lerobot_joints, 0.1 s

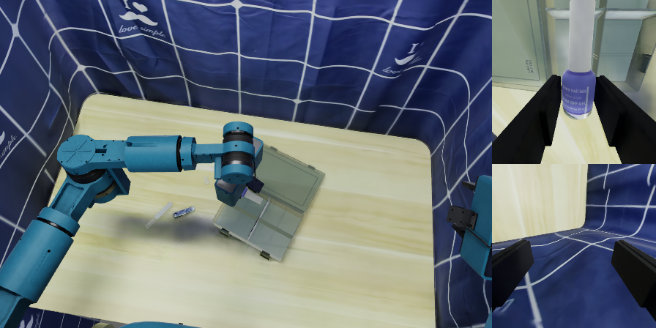R joints 79 108 64 116 -126 -38 35, 377 -395 362, 56 0 -83, 83 -1 56, 72. L joints 6 103 -5 -70 -83 94 28, 448 26 93, 0 0 -100, -94 34 0, 29. Camera 70 -46 1138, 39 6 -92, 15 -99 0
{"right_j1.pos": 79.1, "right_j2.pos": 107.5, "right_j3.pos": 64.5, "right_j4.pos": 116.3, "right_j5.pos": -125.9, "right_j6.pos": -38.2, "right_j7.pos": 35.5, "right_grip.pos": 100, "left_j1.pos": 5.6, "left_j2.pos": 102.5, "left_j3.pos": -5.1, "left_j4.pos": -70.4, "left_j5.pos": -82.7, "left_j6.pos": 94.1, "left_j7.pos": 27.6, "left_grip.pos": 40}

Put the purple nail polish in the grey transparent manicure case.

{"right_j1.pos": 79.1, "right_j2.pos": 107.5, "right_j3.pos": 64.5, "right_j4.pos": 116.3, "right_j5.pos": -125.9, "right_j6.pos": -38.2, "right_j7.pos": 35.5, "right_grip.pos": 100, "left_j1.pos": 6.6, "left_j2.pos": 102.4, "left_j3.pos": -4.4, "left_j4.pos": -70.3, "left_j5.pos": -81.9, "left_j6.pos": 93.3, "left_j7.pos": 27.4, "left_grip.pos": 25}
